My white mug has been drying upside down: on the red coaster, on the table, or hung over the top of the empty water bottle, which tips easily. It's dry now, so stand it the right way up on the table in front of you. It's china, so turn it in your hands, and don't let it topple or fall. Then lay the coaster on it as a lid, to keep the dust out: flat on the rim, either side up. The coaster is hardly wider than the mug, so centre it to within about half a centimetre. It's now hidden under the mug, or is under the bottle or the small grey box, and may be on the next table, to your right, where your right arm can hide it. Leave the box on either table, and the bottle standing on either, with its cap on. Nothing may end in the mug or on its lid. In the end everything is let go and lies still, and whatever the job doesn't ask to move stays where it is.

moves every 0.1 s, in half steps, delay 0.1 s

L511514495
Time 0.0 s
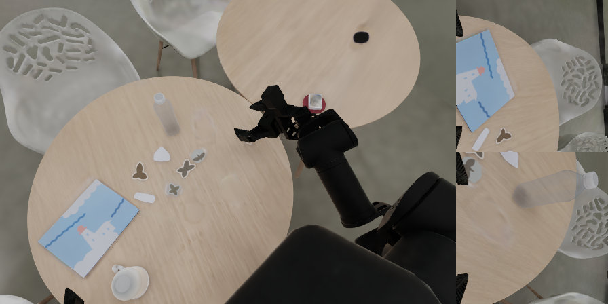C568 R505701363431559542553502585095e582659259 L400669238467560573590496544095e485655152

L521528490500496500500
L545562480500492500500
L564582474500490500500
L580604465498490496500e621426433
L581606463497490498500e588408415
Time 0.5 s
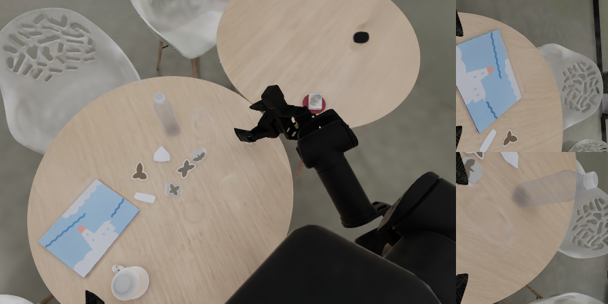C568 R505701363431559542553502585095e582659259 L408680235461557572587498549095e503650149

L587616455497490498500
L594620458498490496500
L594618458498488496500e538434458
L588610464498490496500e520452470
L570582473498494496500
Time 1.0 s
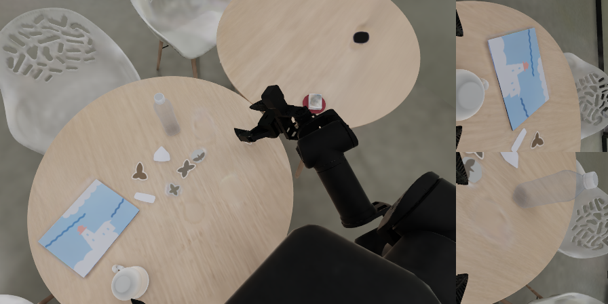C568 R505701363431559542553502585095e582659259 L427705226452556567581500558095e518632135

L547556481
L520524492e489492485
L508512496e483496483
L503502502
hold
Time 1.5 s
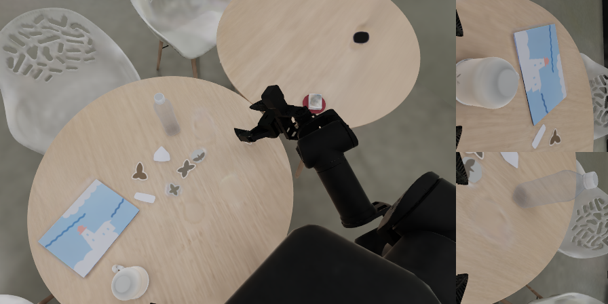C568 R505701363431559542553502585095e582659259 L434714223452557566580499560095e518629132

hold
hold
L491508513
L482518526
L469530549e442548506
L459540564e423560513
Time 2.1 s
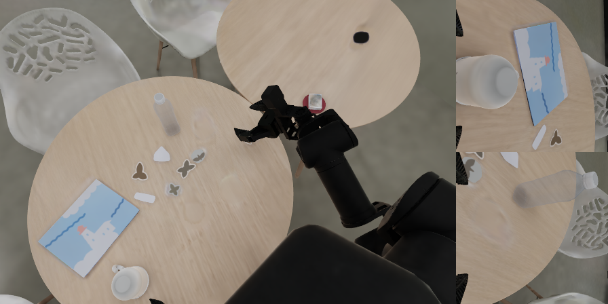C568 R505701363431559542553502585095e582659259 L432717227451558566580499560095e515632134

L456542567
L458542561
L465534547e438540520
L471528538e434528508
L478522531
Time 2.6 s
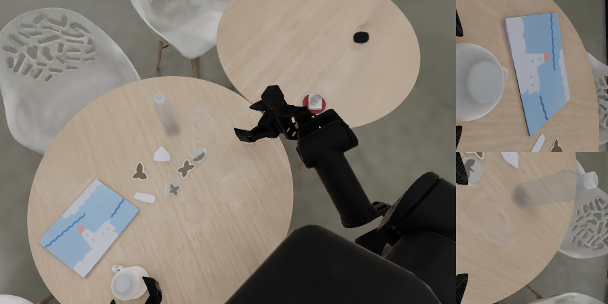C568 R505701363431559542553502585095e582659259 L423727239451558566580499560095e500644138

L482520529
L489510519500500500471e464508502
L496502509500500500471e464498489
L501498503499502502475
L502500501500500500487
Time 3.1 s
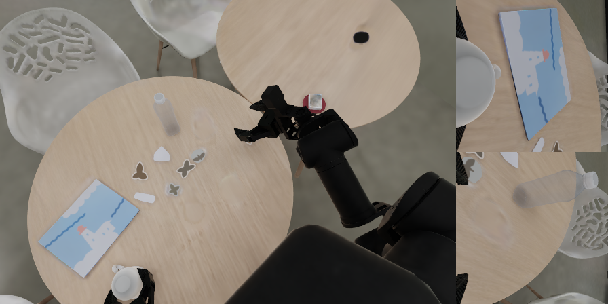C568 R505701363431559542553502585095e582659259 L420730244451558566580499560080e491647139

L502500501500500500487
L502500501500500500487
R492504494494502505500 L502488501
R485510490489502509500 L502478501
R474514485481504514500e499500512 L499454509503500499490
R469516481476506517500e500500514 L495434514507498497490e486484478
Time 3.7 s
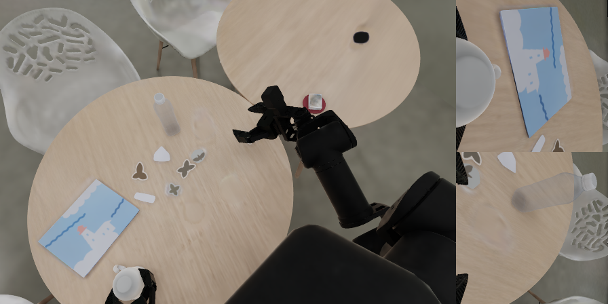C568 R503702362428558539554510584095e580659259 L421728244452559565580499560080e491647138

R471516482476506517500 L503430548519496486490e486498495
R471516482478506519500 L514440578526496477490
R468512480478506519500e491502506 L517446602532494471490
R466512479475506519500e499500512 L513446608536492469490
R470512480477506516500 L514448610535490466490e488534553
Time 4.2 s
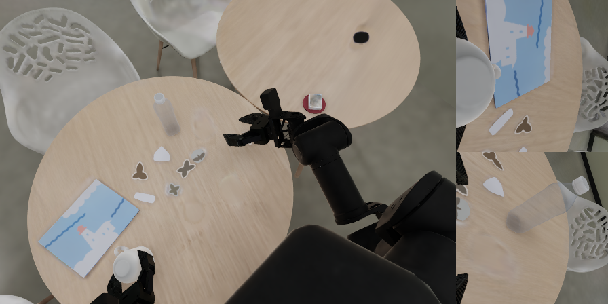C568 R495706356421553531554536576095e578659261 L425716259461555574575472560080e490649142

R470510480477506516500 L515452605534490468490e492532558
R467504477473506518500e489500509 L517452609534492468490
R464500478472504520500e497500515 L519452610535492466490
R470498480474504516500 L518452607534492468490
R481498489485504511500e499500509 L509470564521496480490e514516551
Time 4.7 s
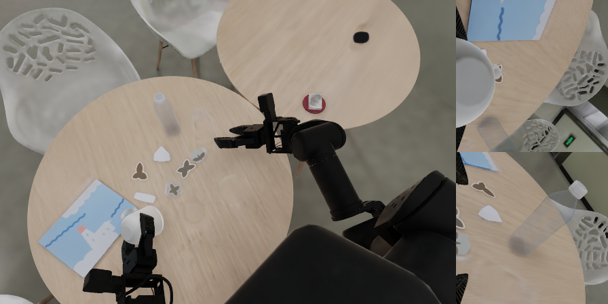C568 R487707350414546523549560563095e575660263 L431705285469542585555435552080e491656157

R477494487484504513500 L510470563521496480490
R476496479475502515500 L510466577527492475490
R467490475470504518500 L518454597533492469490
R476488489484502513500e505498513 L510470560520496482490e489508534
R477484487484502513500e513498516 L509474554516496484490
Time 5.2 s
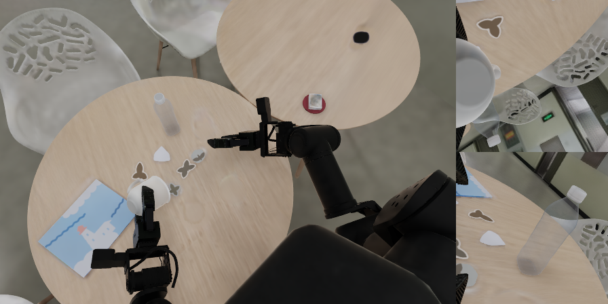C568 R480705345409538517542577548095e572660264 L435698303473529592537415538080e493660171

R479486478475502515500 L511470568523494477490
R469478474466502521500 L520462587528496473490
R478480490481502514500e498498513 L511474554517498485490e481504531
R478474492483502515500e505498513 L510474553516496487490
R478468480472500520500 L510470563522494479490
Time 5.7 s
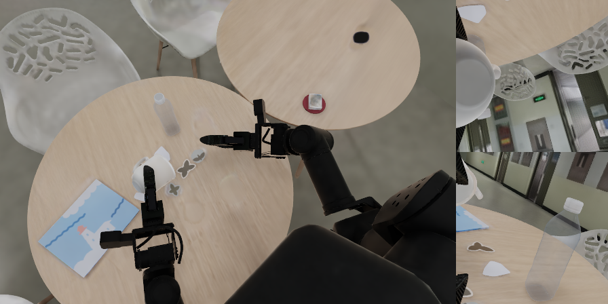C568 R474700340405528512530590531095e571659267 L438693317473519595519405524080e488661179

R483478486479500512500e498498511 L515476549515498486490e481502531
R480466494481500516500e498498513 L512476550514498487490
R479454485471498524500 L511472558520496482490
R474440485464500528500 L517466570524498480490
R479446495472502522500 L511474554516498484490
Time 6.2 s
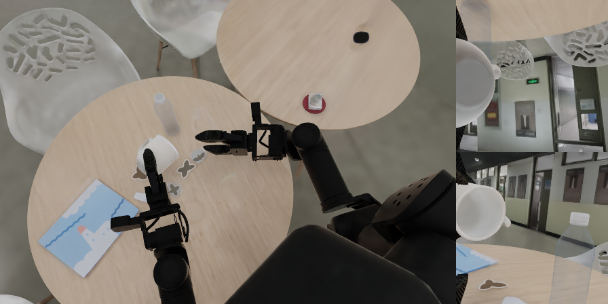C568 R469690335401513506513599508095e570659269 L441687330472508596501400509080e483662187

R486460500481500516500e506498512 L507480539511498491490
R493482503492500509500e521498512 L504486519507498497490
R501506496 L502492508
R502508494 L499494502
L498492503
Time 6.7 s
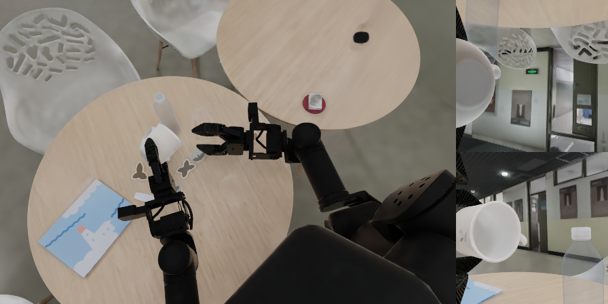C568 R466684335400503506503600497095e568659271 L443685336471504596495400503080e480661193

L498494503
L499494502
hold
hold
hold
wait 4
